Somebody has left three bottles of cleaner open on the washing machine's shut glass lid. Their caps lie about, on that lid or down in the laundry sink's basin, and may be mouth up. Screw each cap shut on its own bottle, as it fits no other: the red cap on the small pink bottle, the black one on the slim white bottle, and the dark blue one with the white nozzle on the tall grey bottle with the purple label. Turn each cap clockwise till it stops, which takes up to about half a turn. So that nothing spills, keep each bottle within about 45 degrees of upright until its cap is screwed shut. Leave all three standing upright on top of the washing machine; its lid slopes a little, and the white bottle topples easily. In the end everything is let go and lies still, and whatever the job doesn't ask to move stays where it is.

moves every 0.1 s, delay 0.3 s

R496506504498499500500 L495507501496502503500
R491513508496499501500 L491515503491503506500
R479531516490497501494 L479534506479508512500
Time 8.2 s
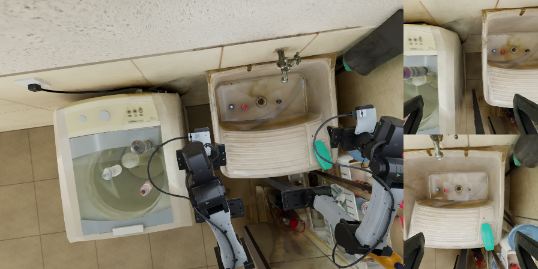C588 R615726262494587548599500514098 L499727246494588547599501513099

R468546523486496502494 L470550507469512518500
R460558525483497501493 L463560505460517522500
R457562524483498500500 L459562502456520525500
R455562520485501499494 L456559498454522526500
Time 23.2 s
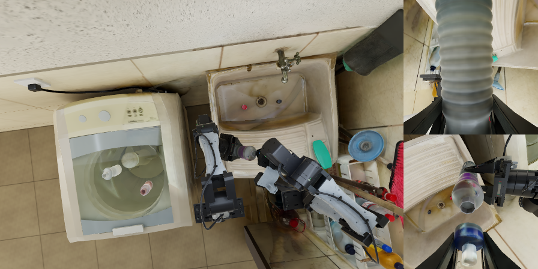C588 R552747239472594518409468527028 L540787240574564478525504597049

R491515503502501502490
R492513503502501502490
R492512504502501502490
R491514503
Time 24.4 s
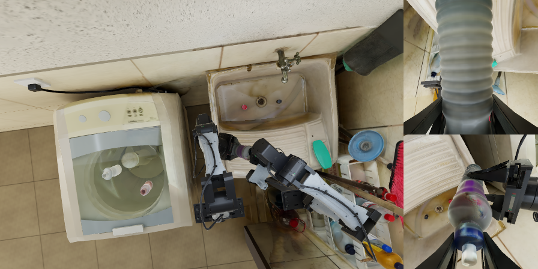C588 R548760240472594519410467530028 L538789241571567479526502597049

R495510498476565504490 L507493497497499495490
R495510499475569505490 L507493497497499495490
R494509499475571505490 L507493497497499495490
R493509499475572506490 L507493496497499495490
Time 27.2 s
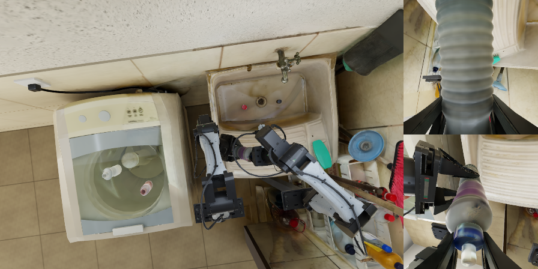C588 R548759236466594492594534505029 L540787239573564476527504596049

L500501502
L500501502
R499501499499501499514 L500501502
R499501499499501499511 L500501502
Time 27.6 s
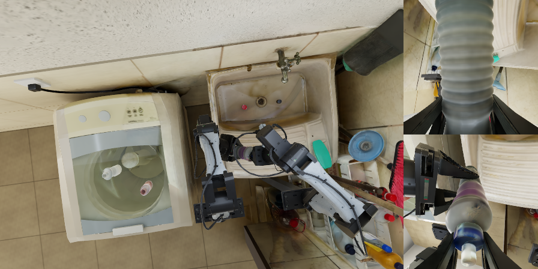C588 R549759236466594492594534506029 L540787239574564477526505597049

R499501499499501500510 L500501502
R500502498 L496506499504505503490
R500502498 L495507498505506504490
R500502498 L495507498505506504490
R502496498 L495507498505506504490
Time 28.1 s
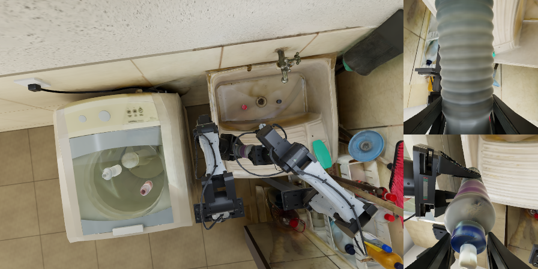C588 R548759237466594492594534506039 L542785240577560480520507598049

R504490498 L495507498504506504490
R510475498 L495507498503505504490
R514460500 L495507498502504504490
R514456501 L495507498501503505490
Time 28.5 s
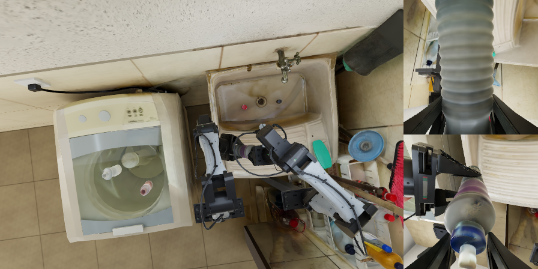C588 R548759236466593491594535505039 L542785240577560480522505597049

R515461500 L495506499501503504490
R514477497 L484509494500507505490
R511488498 L472511489499512507490
R512505507501499497500 L452513477498523508490
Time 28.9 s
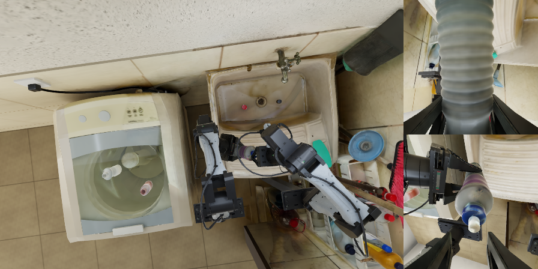C588 R551748236465593491593535504039 L541786240575563478525504597049

R514516517502499496500 L436515463494533508490
R524536529502499494500 L425511452493543506490
R531553538502499492500 L421505446493551504490
R537561541503498492506 L419497447493558502490
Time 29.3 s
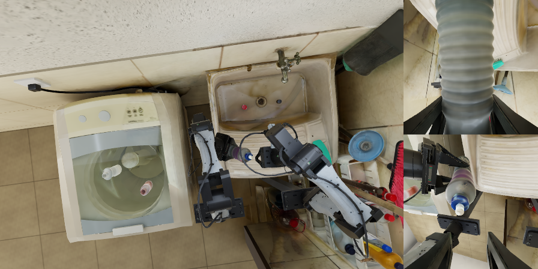C588 R554748236467594489594533503039 L529790238565570471539501592049

R538562542505497493506 L416492450492562500490
R539560541506495495507 L414489457490564499490
R541560540506495495500 L412486461486565499490
R542561539507494496506 L411482469482565500490
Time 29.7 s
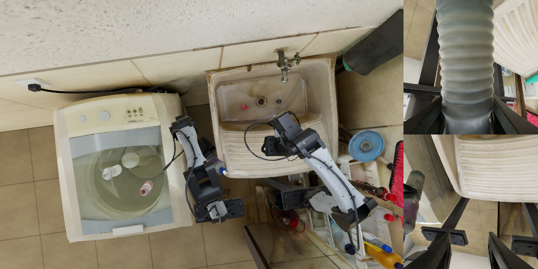C588 R565767245476596485597524497044 L504793229539577449577504564049

R543562538507493497500 L411481478480566502490
R542563540508492498506 L412481491478564505490
R540563543509491499500 L413483504477562508490
R537563547511490499505 L417488518478556511490
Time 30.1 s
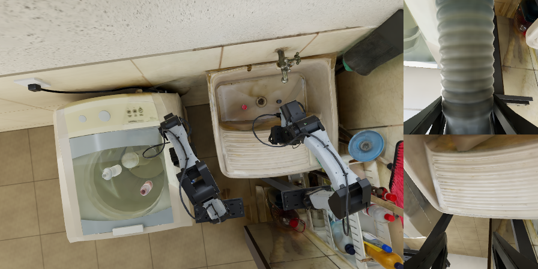C588 R578788254480596482598520497051 L479792224501577436599508511049

R534562550512490500500 L420492528479552514490
R530561556515489500500 L430495534479545515490
R528559561516488499500 L437496536479540516490
R523557569519488498500 L448499537479534517490
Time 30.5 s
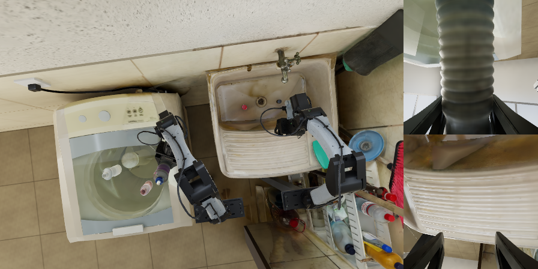C588 R590810264480597483598520500057 L458789227461567436589510456049

R520556573520487497500 L456500536481530517490
R519557568519487496500 L464502533483524516490
R518558563518487494500 L471503530485520516490
R518556555517488492500 L479506523488515515490
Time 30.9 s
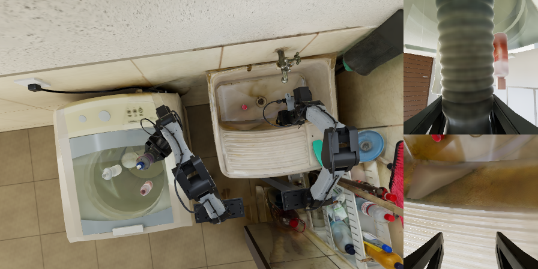C588 R596832279481598491597520510057 L444791236437555445569506428049

R517554549516488491500 L484508518490511514490
R517549542514489490500 L487507511493507513490
R518545537513489489500 L490507506494504512490
R518539530511491489500 L491505503495503511490
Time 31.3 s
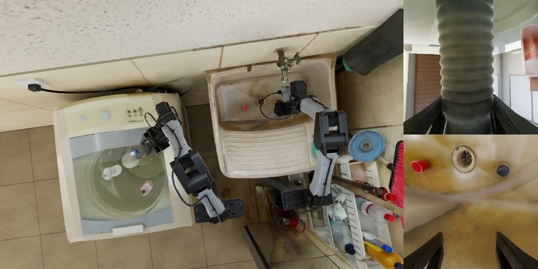C588 R599853293485599501596515523057 L439795243427548451556502417049

R518535524510491489500 L492504502496502511490
R517530520509492489500 L493505502497502510490
R516526517508493490500 L494505502497502509490
R514518515506495491500 L494505502498502508490
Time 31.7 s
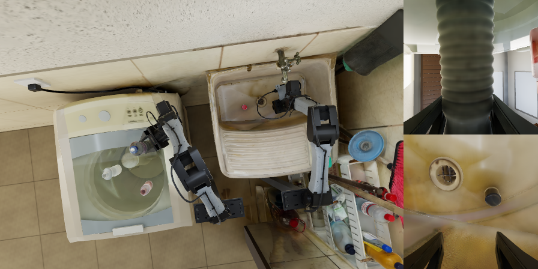C588 R602869299493599508594504533057 L438797244424544452554501416049

R513511514506496493500 L495505501498501508490
R511504513505497494500 L495505501498501508490
R509501512504498496500 L495505501498501508490
R508500510503498496500 L496505500499501507490
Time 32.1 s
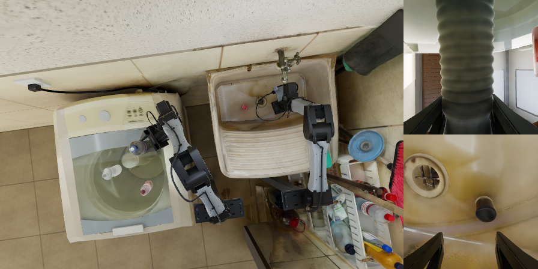C588 R604876300498599511593498536057 L438797244424544452554500416049

R507501508503499497500 L497505500500500505490
R507501507502499497500 L499504499
R507501506502499497500 L500504499
R506501505 L501504499
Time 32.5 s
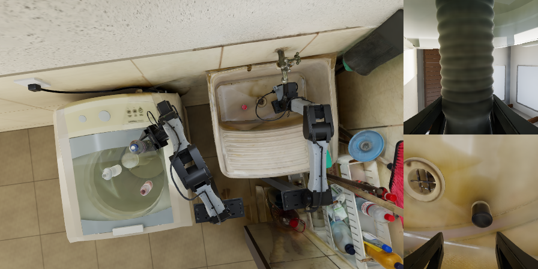C588 R604876302498599513593497537057 L436797244420537452552502415049

R504500503 L501504500
R502500502 L501504500
L501504500
L501504500
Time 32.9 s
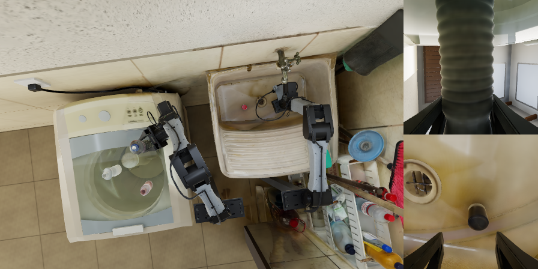C588 R605876303500599514592494538057 L436797244420536452552503415049

L501504500
L501503500
L501503500
L501503500
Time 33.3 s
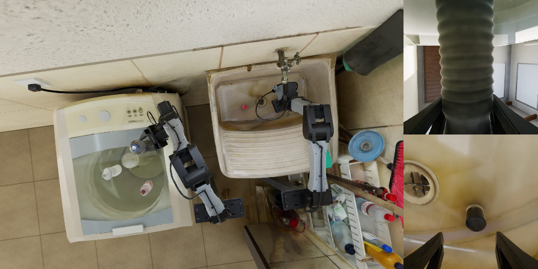C588 R606876303501599514592494539057 L436797244420536452552503415049

L501503500
L501503500
L501502500
L501502500500500499540
L501502500500500499540
L501501500500500499540
L499493499498501502512
L498489500498501503507
L498489499498501503500
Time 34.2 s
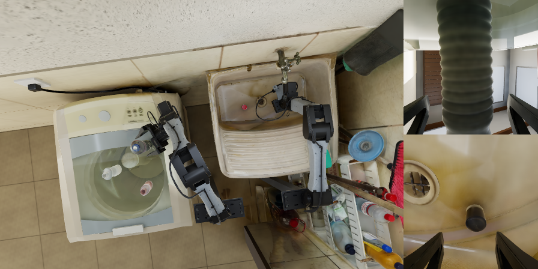C588 R606876303501599514592494539057 L437800245422540452553503415091

L498489500498501503500
L498489500498501502500
L498490500
L503488502
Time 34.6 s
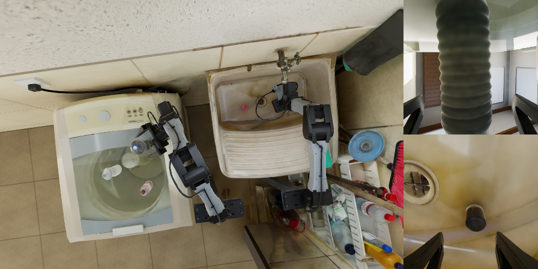C588 R606876303501599514592494539057 L437800244421539452553503415097

L508487505
L520480513
L530472522503500501500
L533470526511496500500
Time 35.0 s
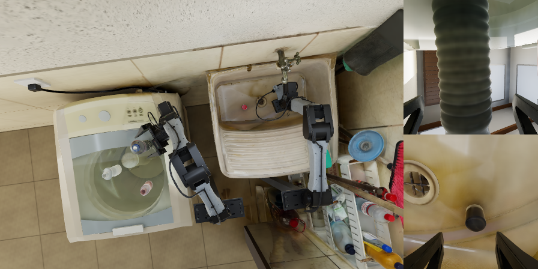C588 R606876303501599514592494539057 L437799244421537451553500415097

L534475521516492497500
L525482514528485492500
L519486514538480488500
L511483516547475486500
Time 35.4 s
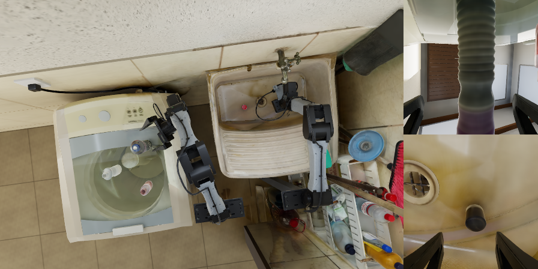C588 R606876303501599514592494539057 L446790254419539456551509414097

L506478521553473485500
L499476520554470485496
L496477520554469484500
L491477519553466484500
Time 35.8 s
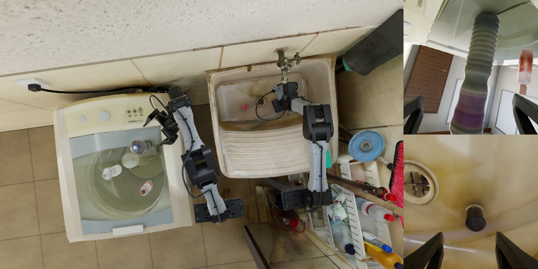C588 R606876303501599514592494539057 L449785259431561461567533433097

L488476519553465484500
L482473514551462485500
L478470510550461485500
L473469503548458485495
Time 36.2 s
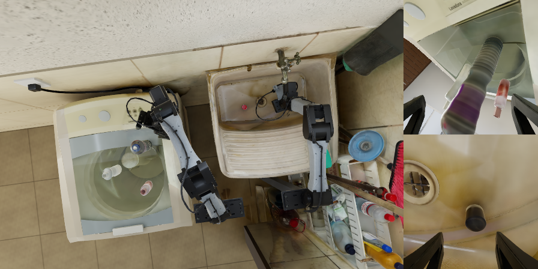C588 R606876303501599514592494539057 L445778260450583475586545478094

L470469498547457485495
L468470492544455484500
L467471488542454483500
L467474482539454483500
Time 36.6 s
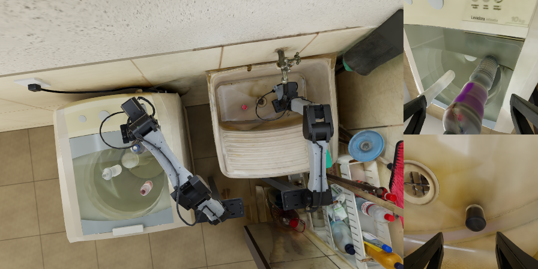C588 R606876303501599514592494539057 L435772255467594494588533533090

L469479476537454481500
L472484472535454479500
L473486470534453478500
L475490469532454477500
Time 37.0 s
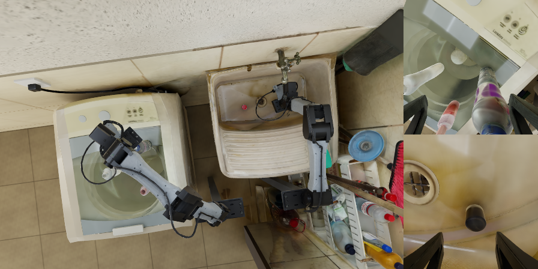C588 R606876303501599514592494539057 L423768243480597511562504578089

L477496469531455475500
L480505469531456472500
L482513470531457469500
L486519472531458466500
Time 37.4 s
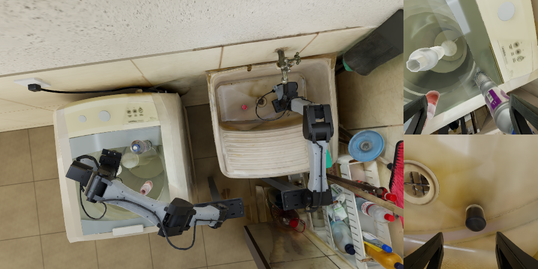C588 R606876303501599514592494539057 L415765226488595528514474595089

L488521474531460465500
L491520479533462464500
L492519482534463464500
L494518487535465464500
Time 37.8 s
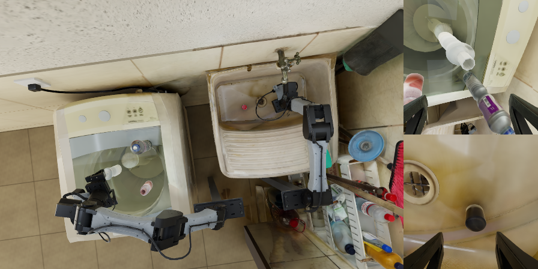C588 R606876303501599514592494539057 L410771210498588547461456581089

L495517491536467464500
L497517497536471465500
L498517500536473466500
L498515504535477468500
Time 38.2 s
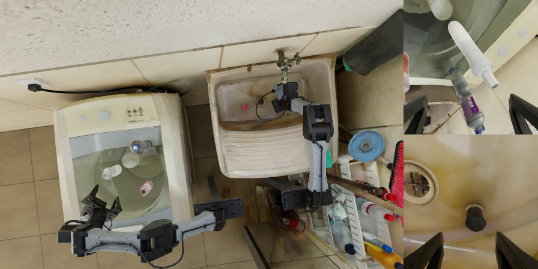C588 R606876303501599514592494539057 L408778200502573569422458547089

L497512506534479471500
L496509507531481475500
L496507508529483478500
L495505507526485480500
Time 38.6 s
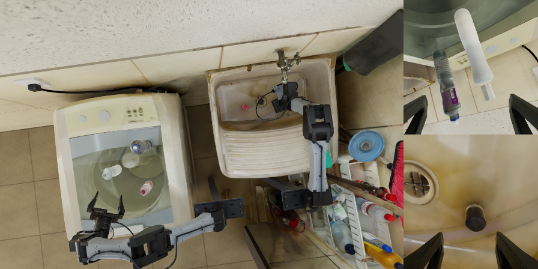C588 R606876303501599514592494539057 L409785198503551586405475517089

L493505506524486482500
L494504504520488485500
L495502502517489487500
L495499501514491490500
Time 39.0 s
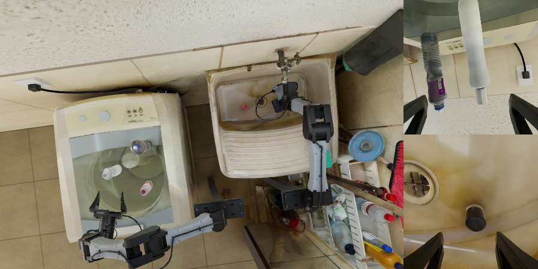C588 R606876303501599514592494539057 L409788200499534594401489503089

L495499500512492492500
L496500500510493493500
L496501500509494493500
L496501500509494494500
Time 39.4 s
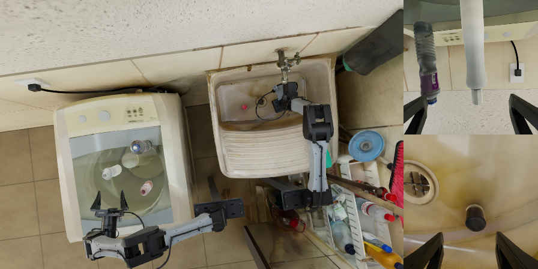C588 R606876303501599514592494539057 L408789200497528596400494498089

L494500499508495495500
L495500499507495496500
L496499500506496497500
L497495500504498499500
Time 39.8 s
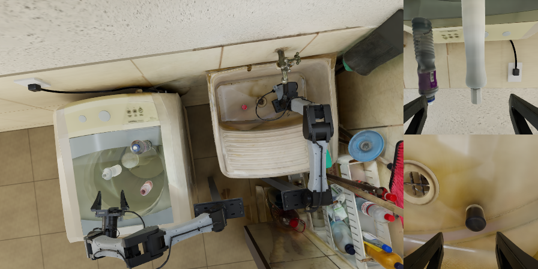C588 R606876303501599514592494539057 L408789200495525597400498496089

L498495501
L499498501
hold
hold
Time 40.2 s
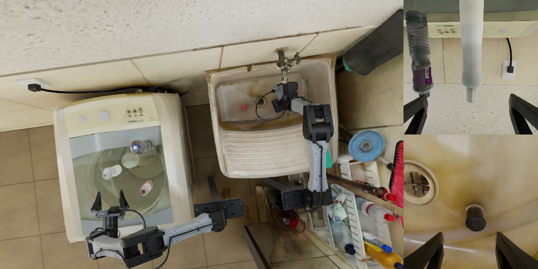C588 R606876303501599514592494539057 L407789200493520598400502492089

hold
hold
hold
hold
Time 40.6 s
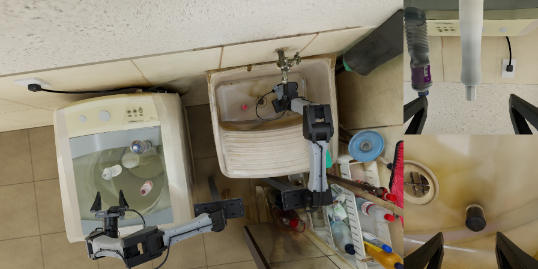C588 R606876303501599514592494539057 L407788200493519598400501492089

R501504502 L500503505
R503507504 L499506511
R504515507 L496511522
R505520506 L495514533
R504520504 L493509541
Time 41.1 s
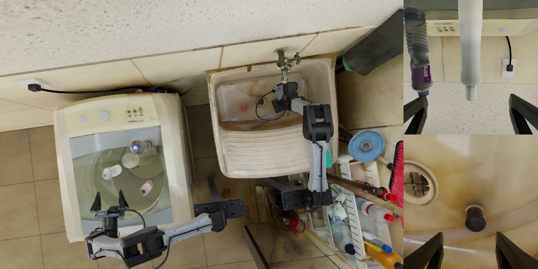C588 R606877304501599515592494538057 L407789200492519598400501492089

R502517500 L488499541499499507500
R501510499 L481489534500498510500
R500505501 L478485528500497511500
R500501502 L478484519501497511500
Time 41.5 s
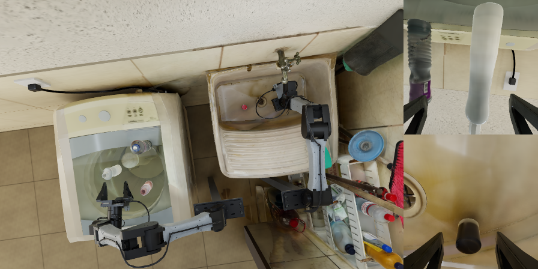C588 R607883305501599515593494537057 L410801213497521598401511494089

R500500502 L483483514501498509500
L486481508501499509500
L489479504501499509500
L492479503501500508500
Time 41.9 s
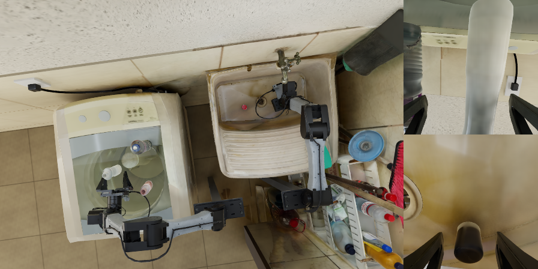C588 R607884306501599515593494537057 L408802219494521598401509492089

L494480503501500508500
L495480503501500507500
L495480503501500508500
L496481503500500507500
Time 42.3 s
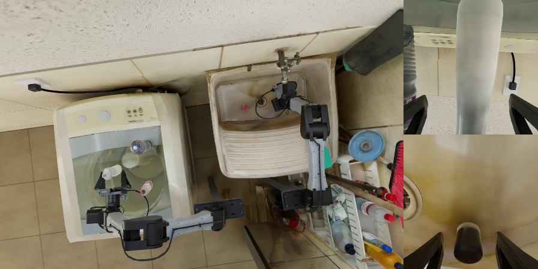C588 R607884306501599515592494538057 L406802219493521598401508491089

L497486503500501505500
L499493502
hold
L500502500
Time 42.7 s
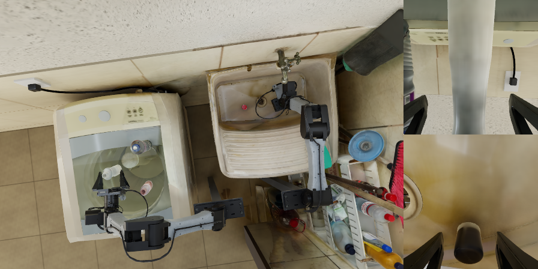C588 R607884306501599514592494538057 L404797220492521598400501491089

L500502499
L499502499
L499502499
L499503499
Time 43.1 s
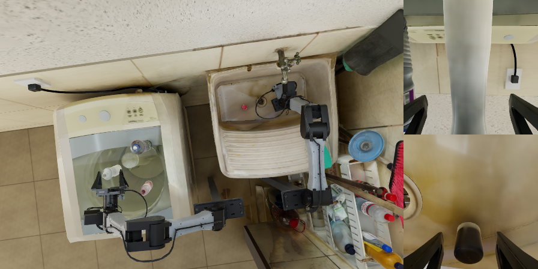C588 R607884306501599514592494538057 L405796220492521598400502492089

L500504499
L501505500
L500505500
L500505500
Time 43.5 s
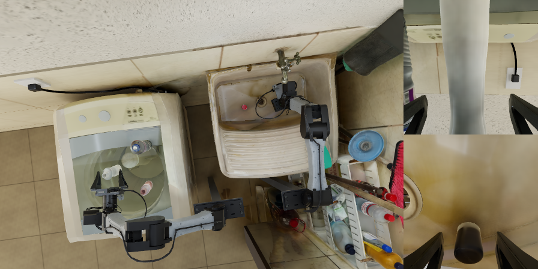C588 R607884306501599514592494538057 L404796220492521598400501492089

L500505500
L500504500
L500504500
L500503500
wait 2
